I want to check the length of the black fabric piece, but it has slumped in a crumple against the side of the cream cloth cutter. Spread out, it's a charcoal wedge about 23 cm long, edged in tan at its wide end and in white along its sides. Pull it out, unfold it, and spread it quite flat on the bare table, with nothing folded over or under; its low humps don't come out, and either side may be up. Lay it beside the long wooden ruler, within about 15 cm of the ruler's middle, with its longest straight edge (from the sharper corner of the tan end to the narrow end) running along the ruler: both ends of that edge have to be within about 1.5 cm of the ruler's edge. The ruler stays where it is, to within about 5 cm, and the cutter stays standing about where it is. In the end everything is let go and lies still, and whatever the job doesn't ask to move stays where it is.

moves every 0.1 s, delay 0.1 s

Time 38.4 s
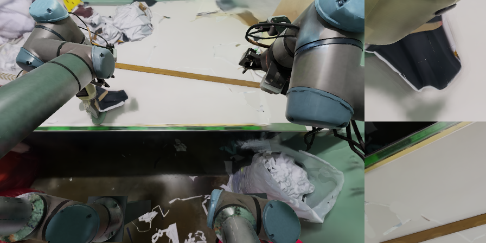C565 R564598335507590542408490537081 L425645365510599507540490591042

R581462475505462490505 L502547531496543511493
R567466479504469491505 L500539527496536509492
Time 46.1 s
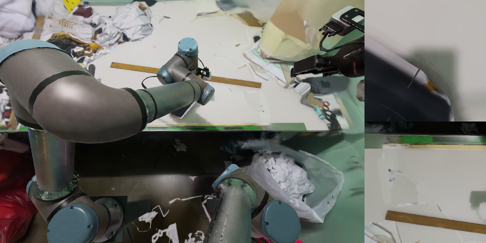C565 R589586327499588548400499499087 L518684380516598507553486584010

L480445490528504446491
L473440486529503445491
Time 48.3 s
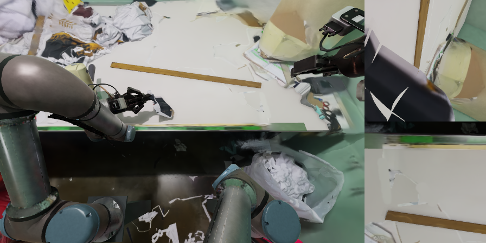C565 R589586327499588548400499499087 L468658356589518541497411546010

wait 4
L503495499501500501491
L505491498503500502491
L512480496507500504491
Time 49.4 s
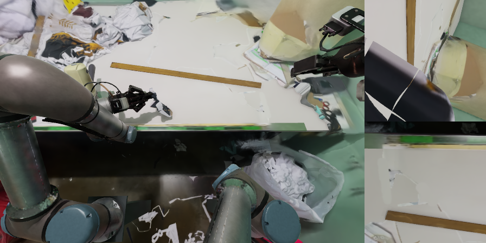C565 R589586327499588548400499499087 L472653355588520543502408539010

L560485517503499508491
L563497524499499507491
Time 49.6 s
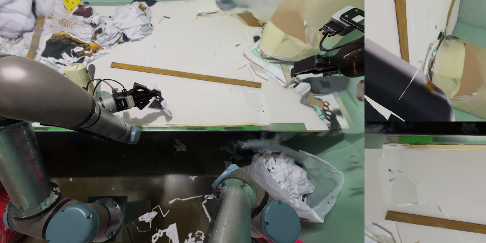C565 R589586327499588548400499499087 L478649356587521544505407536010

L565507530497498507491
L566515534495498507491
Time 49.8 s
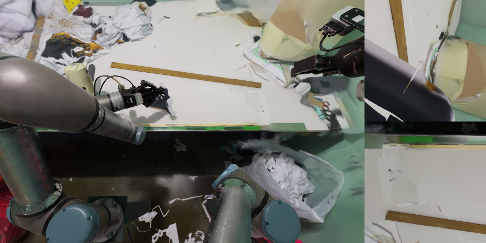C565 R589586327499588548400499499087 L485649359586524544508407536010

L565521536493498507491
L561530536488496513491
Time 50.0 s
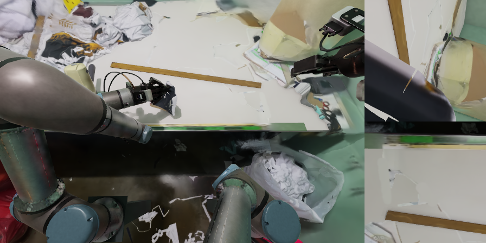C565 R589586327499588548400499499087 L493650363585527545510408537010

L557537535483495519491
L553543534479494524491
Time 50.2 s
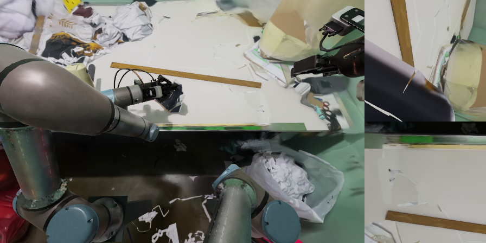C565 R589586327499588548400499499087 L501654367583533545513410541010

L550546533477494528491
L546548531474494534491
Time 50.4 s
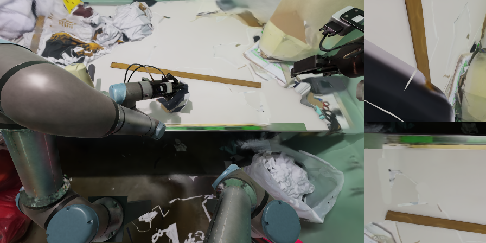C565 R589586327499588548400499499087 L507659371578544543521415549010

L543549529472494539491
L540549527470494544491
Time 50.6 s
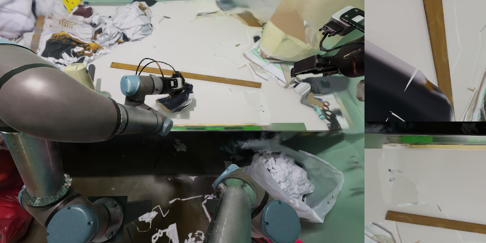C565 R589586327499588548400499499087 L513665376570559540530425559010

L537548526468495548491
L538545524470497548491
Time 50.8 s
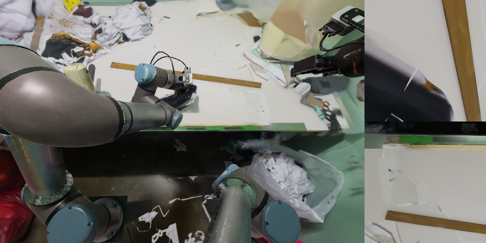C565 R589586327499588548400499499087 L518672379558575533540439568010

L539543523471499548491
L539539521474502544491
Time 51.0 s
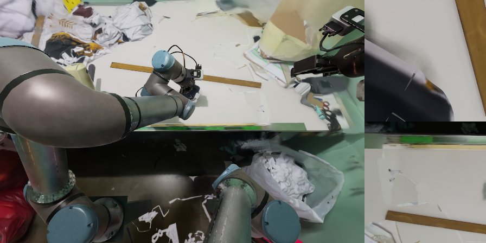C565 R589586327499588548400499499087 L523677383542588524549456575010

L538534519477503540491
L530525514482504531491
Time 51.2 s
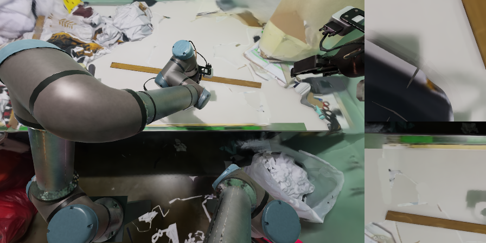C565 R589586327499588548400499499087 L528682386524596514556475579010

L523519510487503524491
L515511505492502515491
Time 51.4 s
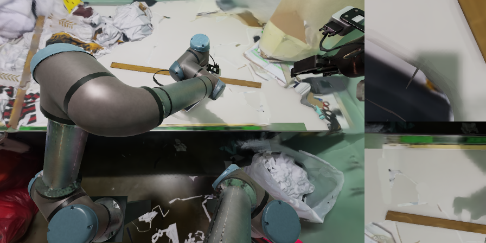C565 R589586327499588548400499499087 L531685388513599507559487580010

L509507503495501509491
L505503501498501505491
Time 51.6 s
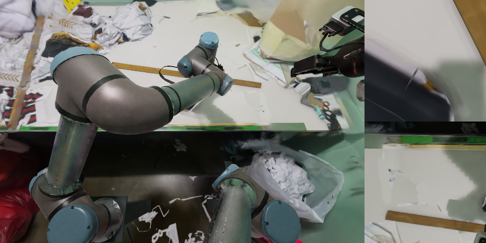C565 R589586327499588548400499499087 L534688389503600501561497579010

L503502500
hold
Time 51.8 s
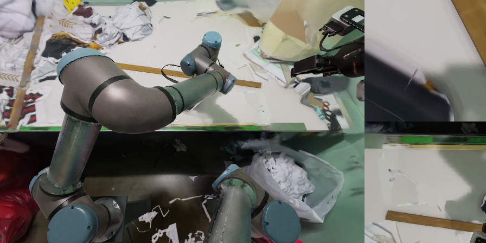C565 R589586327499588548400499499087 L535688389501600500561500579010

hold
hold
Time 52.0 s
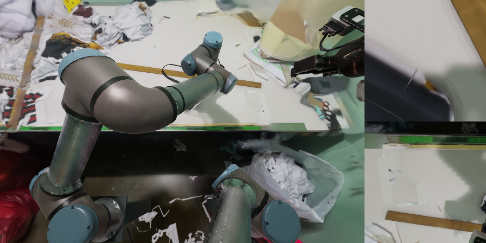C565 R589586327499588548400499499087 L535688389500600500562500579010

hold
hold
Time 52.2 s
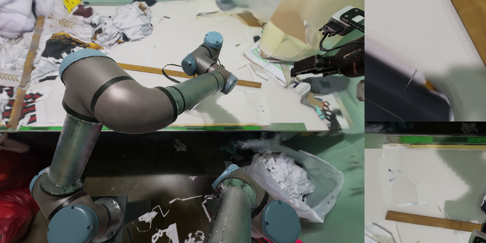C565 R589586327499588548400499499087 L535688389500600500562500579010

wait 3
L501500501500501500491
L502500501500503500491
L507500502500508500491
L511501504500512500491
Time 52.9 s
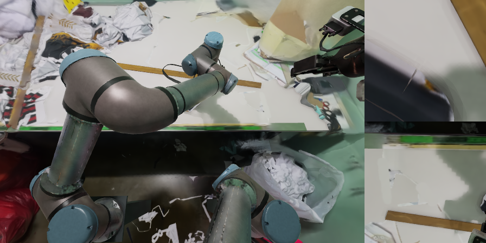C565 R589586327499588548400499499087 L535688389499600500563500578010

L515501504500517500491
L517502505500519500491
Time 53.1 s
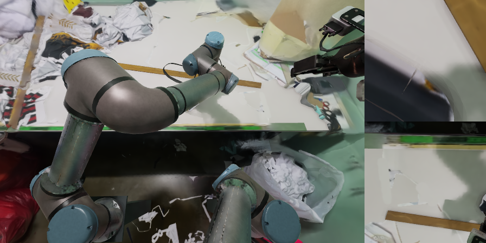C565 R589586327499588548400499499087 L536688389499600500566500575010

L518502506500521500491
L519502506500522500491
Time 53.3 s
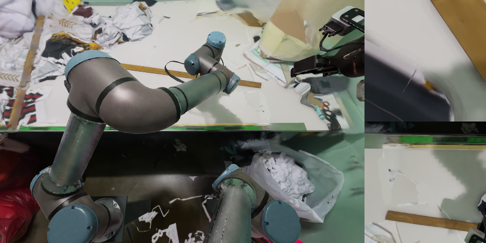C565 R589586327499588548400499499087 L538689390500600500572500570010

L519502506500522500491
L520502506499522500491
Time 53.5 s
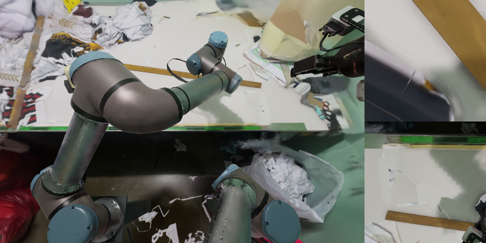C565 R589586327499588548400499499087 L540689391500600500578500563010

L520502506499522500491
L520502506499523500491
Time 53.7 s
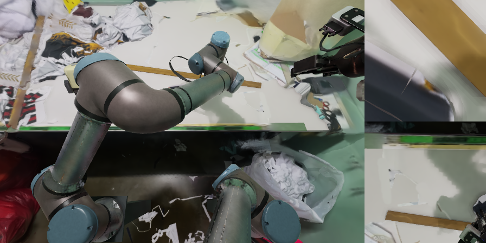C565 R589586327499588548400499499087 L543689391500600500583500556010

L519502505500521500491
L517502505500520500491
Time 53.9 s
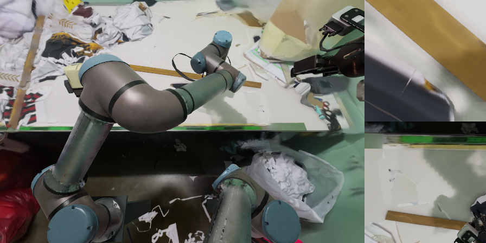C565 R589586327499588548400499499087 L545689392500600500588500548010

L514502503500516500491
L511501503500512500491
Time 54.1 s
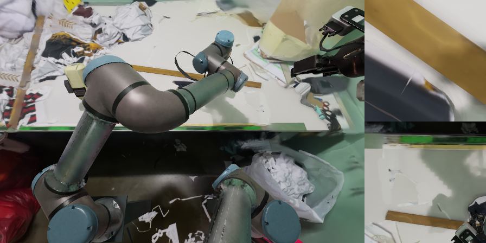C565 R589586327499588548400499499087 L547690393500600500592500540010

L507501502500508500491
L504501501500505500491
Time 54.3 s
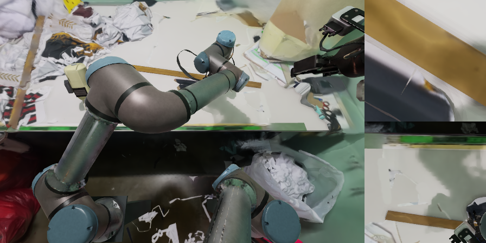C565 R589586327499588548400499499087 L549690393500600500594500535010

L502500500
hold
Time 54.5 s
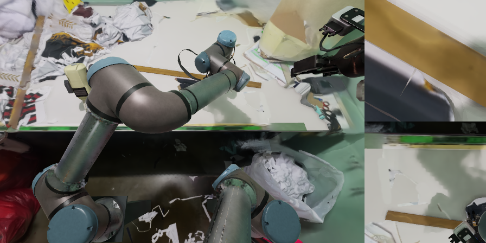C565 R589586327499588548400499499087 L549690393500600500595500532010

hold
hold
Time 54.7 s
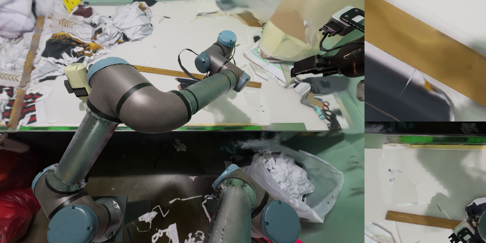C565 R589586327499588548400499499087 L549690393500600500595500532010

hold
hold
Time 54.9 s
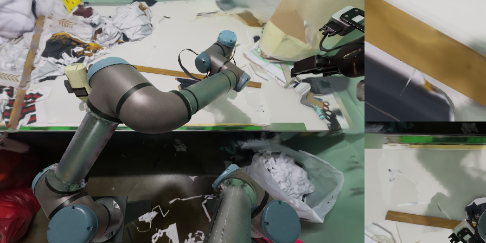C565 R589586327499588548400499499087 L549690393500600500595500531010

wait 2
L500499500500499500514
L500498500500499500505
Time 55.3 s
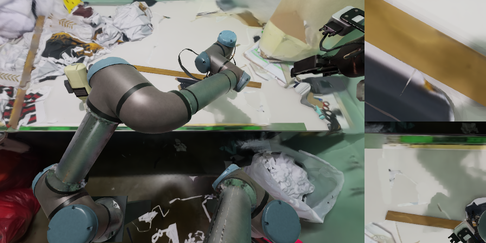C565 R589586327499588548400499499087 L549690393500600500595500531010

L500493500500499500522
L500487501500500500522
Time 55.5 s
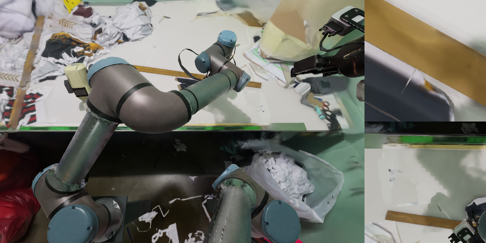C565 R589586327499588548400499499087 L549690393500600500595500532011

L500465501500500500540
L499443501500500500533
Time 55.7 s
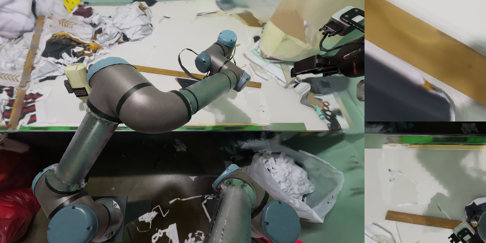C565 R589586327499588548400499499087 L549689393499600500595501532021

L493421498500500499540
L487407496500500499534
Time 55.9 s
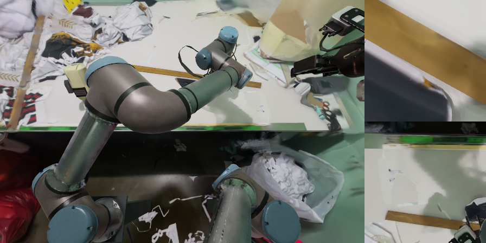C565 R589586327499588548400499499087 L549683393499600500595501532036

L478397492500500499536
L471392490500500500525
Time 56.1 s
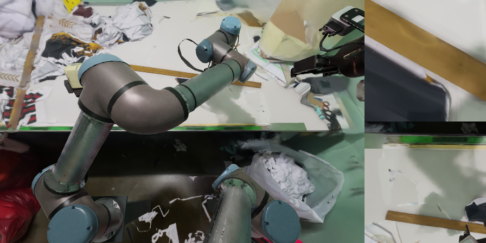C565 R589586327499588548400499499087 L548673392499600500595501532056

L469396489501500500527
L469403489501500500521
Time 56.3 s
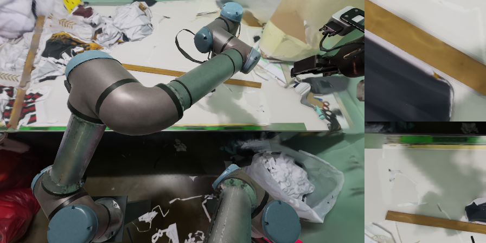C565 R589586327499588548400499499087 L545660391500600499595501532068

L474422491501500500516
L480439493500500500511
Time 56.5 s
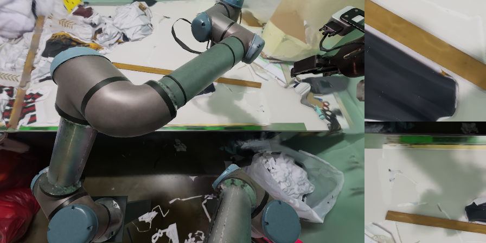C565 R589586327499588548400499499087 L542649390499600500595501532080

L486460496500500500506
L492475498
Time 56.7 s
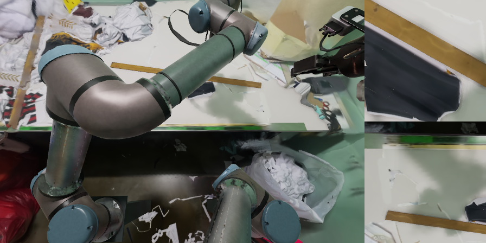C565 R589586327499588548400499499087 L539641389499600500595501532086

L495486499
L497492500
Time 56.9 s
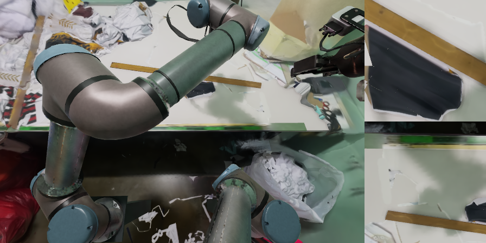C565 R589586327499588548400499499087 L538638389499600500595501532088

L498495500
L499496501
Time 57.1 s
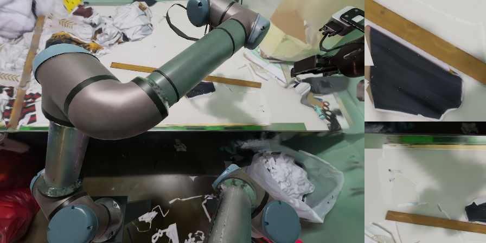C565 R589586327499588548400499499087 L538637389499600499595501532088

L499497501
L499498501
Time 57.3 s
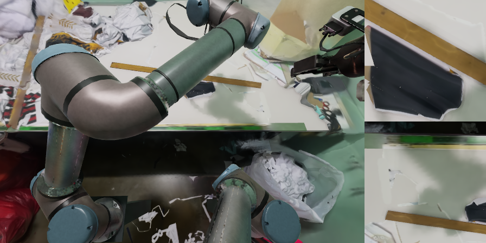C565 R589586327499588548400499499087 L538637389499600500595501532088

hold
hold
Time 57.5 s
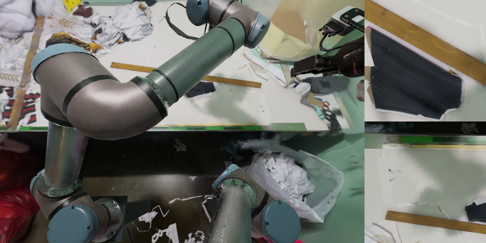C565 R589586327499588548400499499087 L537636389499600500595501532088

hold
hold
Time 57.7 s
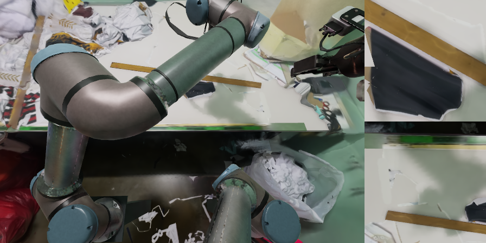C565 R589586327499588548400499499087 L537636389499600500595501532088

hold
hold
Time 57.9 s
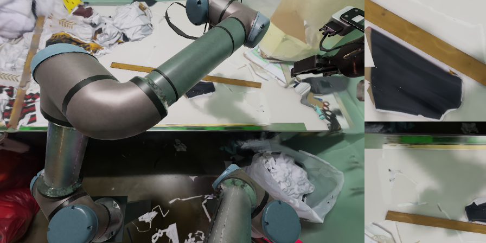C565 R589586327499588548400499499087 L537636389499600500595501532088

hold
hold
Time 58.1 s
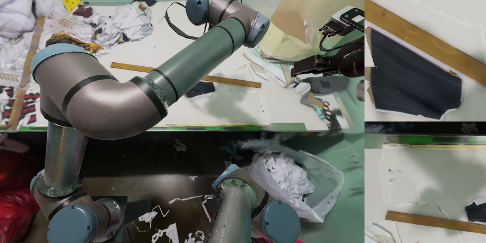C565 R589586327499588548400499499087 L537636389499600500595501532088

hold
hold
